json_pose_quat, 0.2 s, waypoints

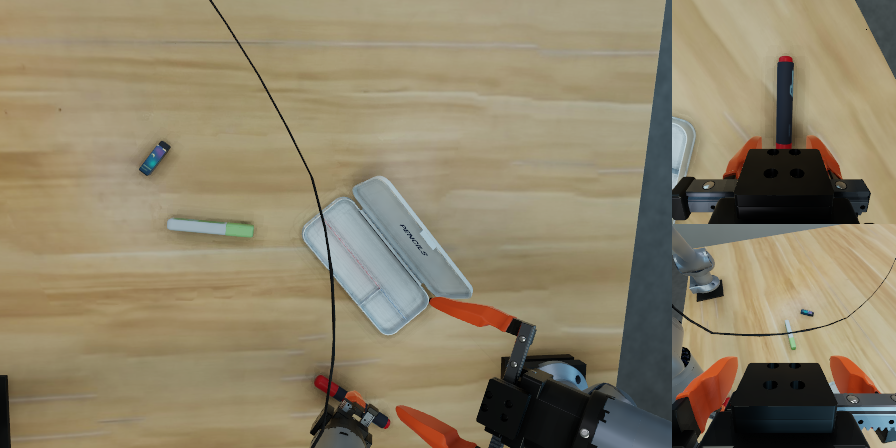R 173 -138 317, 21 73 -65, 95 -31 -4, 91. L 0 -102 58, -11 -19 -98, -83 56 -2, 41. Camera 341 -15 734, -12 -11 -99, 0 -99 11
{"right": {"position": [0.173, -0.138, 0.317], "rotation": [0.259, -0.739, -0.529, -0.327], "gripper": 0.091}, "left": {"position": [0.000, -0.102, 0.058], "rotation": [0.093, 0.463, -0.879, 0.058], "gripper": 0.041}}

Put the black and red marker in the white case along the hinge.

{"right": {"position": [0.173, -0.138, 0.316], "rotation": [0.260, -0.736, -0.535, -0.322]}, "left": {"position": [-0.009, -0.113, 0.045], "rotation": [0.091, 0.452, -0.886, 0.047], "gripper": 0.038}}
